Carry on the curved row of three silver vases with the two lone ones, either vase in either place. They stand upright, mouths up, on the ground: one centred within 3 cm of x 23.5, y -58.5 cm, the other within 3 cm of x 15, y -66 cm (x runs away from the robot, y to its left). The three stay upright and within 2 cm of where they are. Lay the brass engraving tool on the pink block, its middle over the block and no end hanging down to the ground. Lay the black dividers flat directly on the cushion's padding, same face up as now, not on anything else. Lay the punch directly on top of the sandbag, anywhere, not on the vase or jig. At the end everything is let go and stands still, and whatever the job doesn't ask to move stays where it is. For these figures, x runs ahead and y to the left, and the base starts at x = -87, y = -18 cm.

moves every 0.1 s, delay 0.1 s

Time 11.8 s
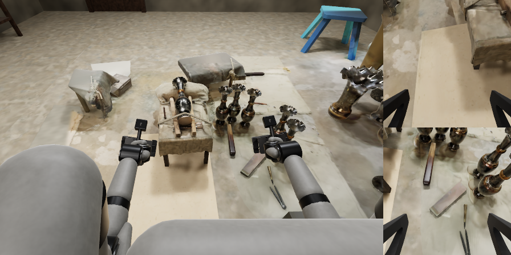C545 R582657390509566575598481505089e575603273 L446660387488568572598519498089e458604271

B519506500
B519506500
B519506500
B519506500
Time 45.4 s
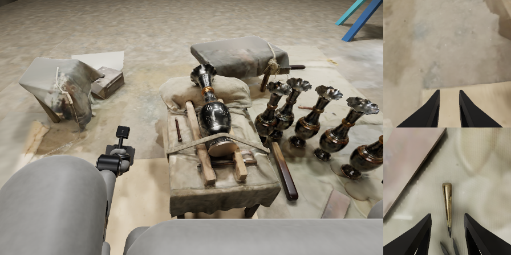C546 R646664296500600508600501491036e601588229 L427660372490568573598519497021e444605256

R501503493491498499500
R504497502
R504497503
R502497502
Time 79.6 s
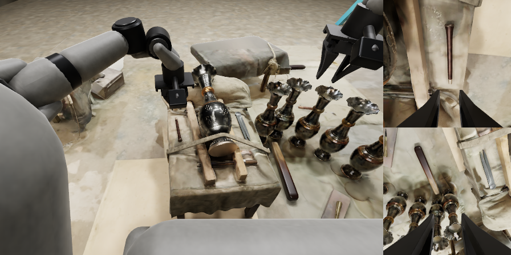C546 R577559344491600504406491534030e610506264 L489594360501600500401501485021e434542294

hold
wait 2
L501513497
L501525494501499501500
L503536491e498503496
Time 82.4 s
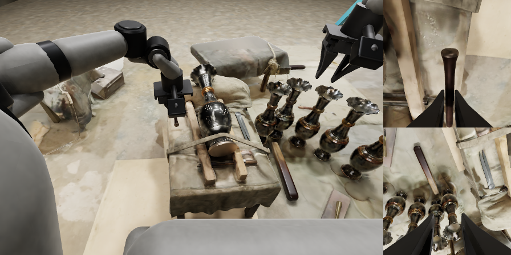C546 R577559344491600504406490534030e610506264 L488598357499600502401500484011e433532292

L498501498
L498501498
hold
hold
hold
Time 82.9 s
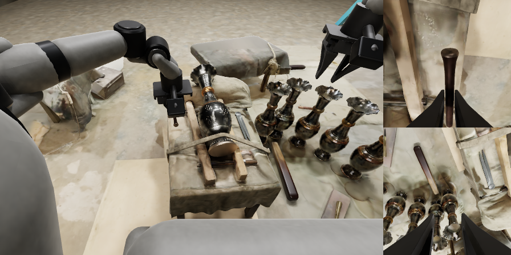C546 R577559344491600504406490534030e610506264 L487598357499600501401499484011e433532292

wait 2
L496497504500494499490
L492495507500488499490
L484491514500479499490
L480488517499474499490
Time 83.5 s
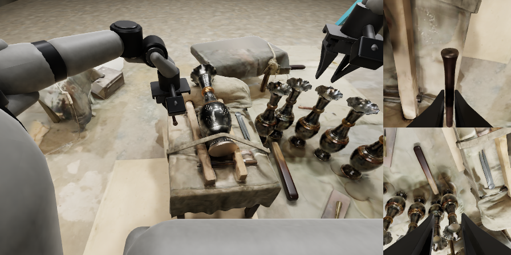C546 R577559344491600504406490534030e610506264 L485597358500600500404500473011e432531291

L477485520500471498490e499482494
L475483523500469498490e500481495
L475481524501469498490
L477483523501469498490
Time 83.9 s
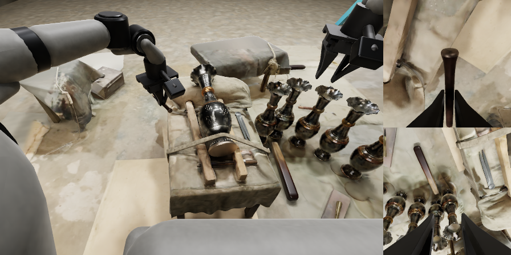C546 R577559344491600504406490534030e610506264 L477592365503600498422501437011e431526289

L479484523501469498490
L481485524501469498490
L490488525500469497490
L498491527499470496490
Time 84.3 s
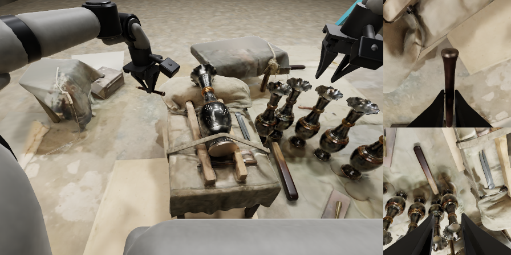C546 R577559344491600504406490534030e610506264 L467587374506600501457503410011e432524289

L513495529499472493490
L520498530499472492490e529503523
L527502533499472491490e536505525
L533503536500472491490
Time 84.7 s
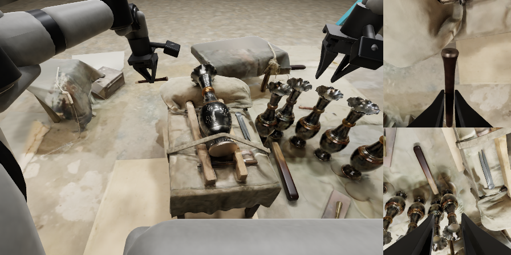C546 R577559344491600504406490534030e610506264 L469585385514599502499502400011e441525296

L541506536501473489490
L543509535502473489490
L536512530502478492490
L530516524502482494490
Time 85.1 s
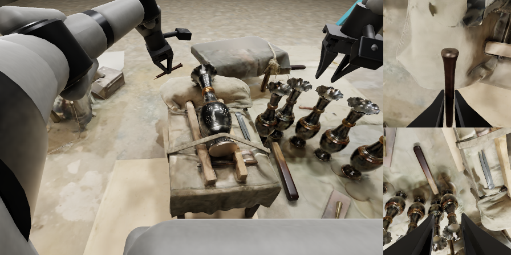C546 R577559344491600504406490534030e610506264 L484586401528595512541500409011e459529306

L522515516502489497490
L515516509501495499490
L509517505
L506517504
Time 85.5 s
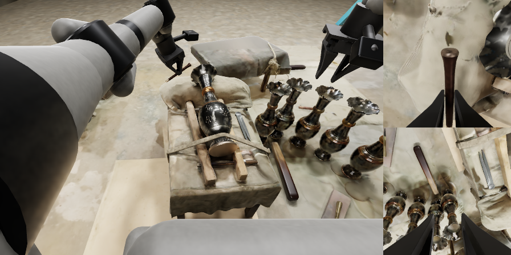C546 R577559344491600504406490534030e610506264 L490591405530594517550499413011e469531309

L506517504
L507516504
L506511502
L504506500
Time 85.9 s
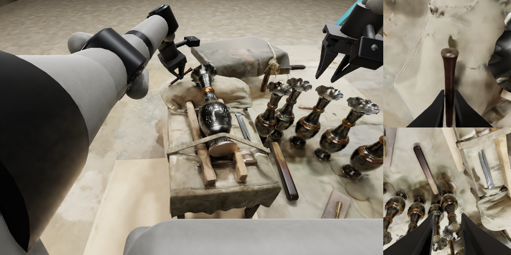C546 R577559344491600504406490534030e610506264 L491596407530594517550500414011e472534310

L501502501
L500502501
hold
hold
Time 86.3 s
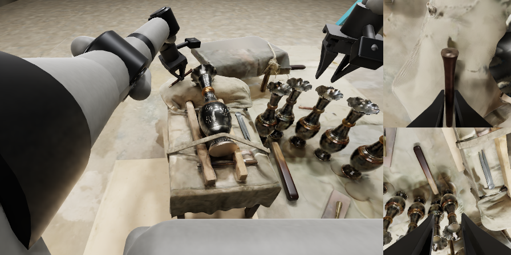C546 R577559344491600504406490534030e610506264 L491597407530594517550500414011e473535310

hold
hold
hold
hold
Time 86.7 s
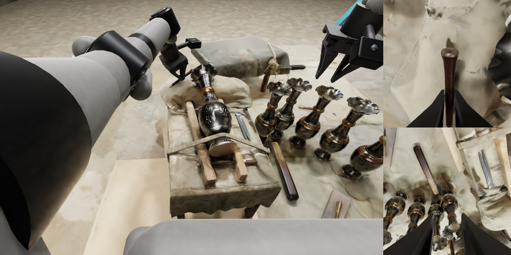C546 R577559344491600504406490534030e610506264 L492597407529594517550500413011e473535310

hold
L500500500500499500515
L499500500500499500515
L500501500500499500513
hold
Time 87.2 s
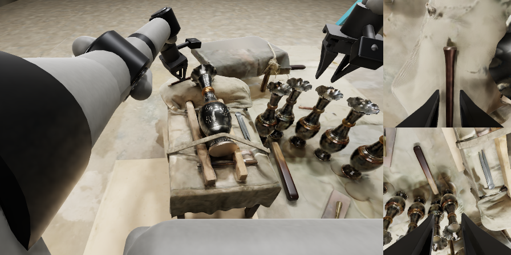C546 R577559344491600504406490534030e610506264 L492597407529594517550501414023e473535310

hold
hold
hold
L496490498
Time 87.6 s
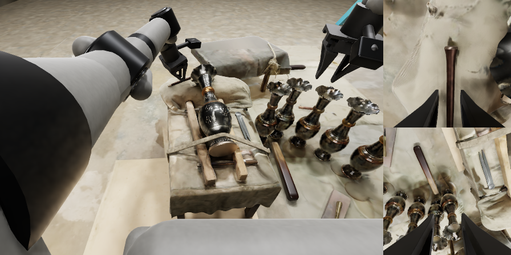C546 R577559344491600504406490534030e610506264 L491597407529594518551501414023e473534310

L493480496
L484469488
L473464481
L464476465
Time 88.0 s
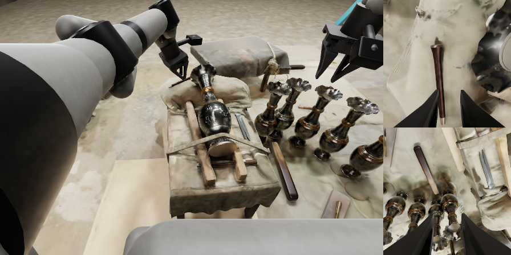C546 R577559344491600504406490534030e610506264 L492592402530594515549498413023e466530307

L456491453
L455501448
L457506449
L468505460
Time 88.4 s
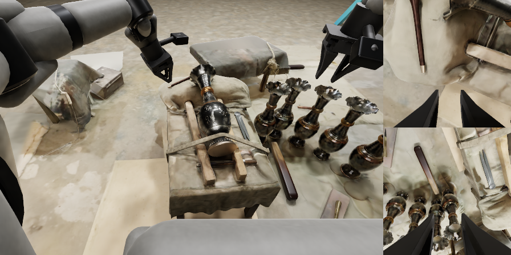C546 R577559344491600504406490534030e610506264 L479586385530594518550501413023e441524296

L478504469
L487503485
L498503492
L502502498
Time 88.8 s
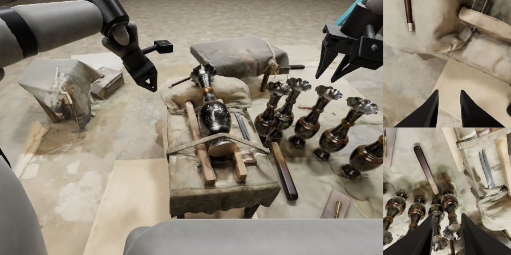C546 R577559344491600504406490534030e610506264 L470587375529594518552501414023e431522287

L502502498
L503502498
L502502498
L502501498
L502501498
L501501499
hold
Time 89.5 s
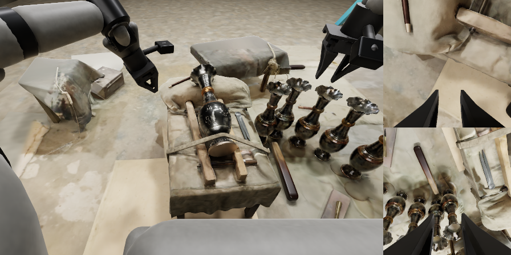C546 R577559344491600504406490534030e610506264 L471587375529594518551501414023e431522287

hold
hold
hold
hold
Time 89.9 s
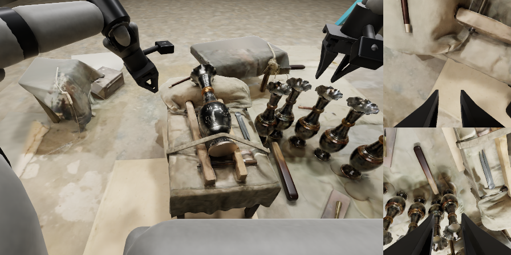C546 R577559344491600504406490534030e610506264 L471587375529594518551501414023e431522287

hold
hold
hold
hold
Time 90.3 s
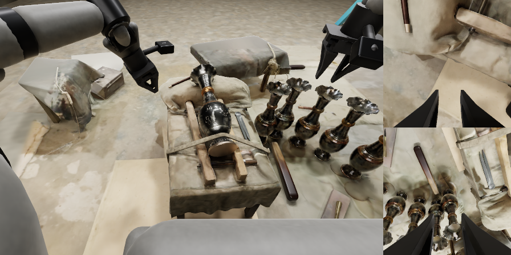C546 R577559344491600504406490534030e610506264 L471587375529594518551501414023e431522287

hold
hold
hold
hold
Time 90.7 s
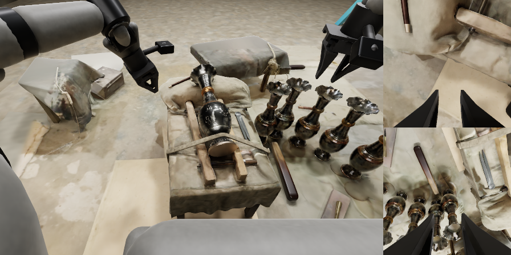C546 R577559344491600504406490534030e610506264 L471587375529594518551501414023e431522287

done
